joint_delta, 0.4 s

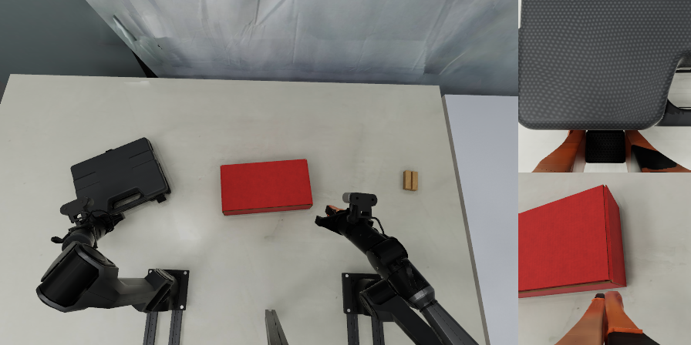R joints 28 53 -26 1 27 34, 214 -171 165, 56 34 -76, 3 -92 -39, 0. L joints 56 96 -30 -49 11 74, 185 506 35, 32 16 -93, 45 -89 0, 27. Camera 60 22 971, 31 0 -95, 2 -100 0

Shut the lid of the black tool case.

L500507502451495548518
